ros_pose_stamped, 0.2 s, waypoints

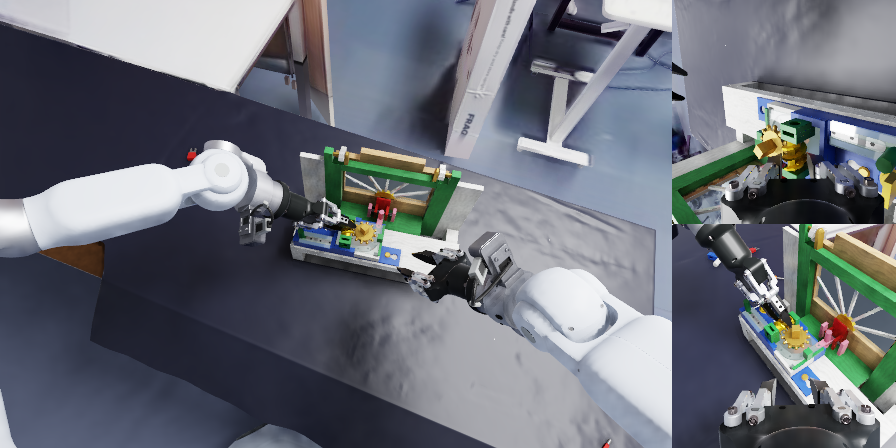R 493 -85 198, 34 58 -74, 87 -50 0, 39. L 558 49 129, 27 -66 -70, -8 71 -70, 28. Camera 198 -45 898, 42 14 -90, 31 -95 0
right_pose: {position: {x: 0.4927, y: -0.0846, z: 0.1977}, orientation: {x: -0.808, y: -0.467, z: -0.311, w: 0.179}}
right_gripper: {position: 0.0389}
left_pose: {position: {x: 0.5585, y: 0.0490, z: 0.1293}, orientation: {x: -0.087, y: 0.918, z: -0.369, w: 0.113}}
left_gripper: {position: 0.0281}

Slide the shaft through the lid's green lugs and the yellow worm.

right_pose: {position: {x: 0.4762, y: -0.1124, z: 0.1878}, orientation: {x: -0.831, y: -0.414, z: -0.317, w: 0.194}}
right_gripper: {position: 0.0311}
left_pose: {position: {x: 0.5586, y: 0.0490, z: 0.1294}, orientation: {x: -0.087, y: 0.918, z: -0.369, w: 0.113}}
left_gripper: {position: 0.0145}
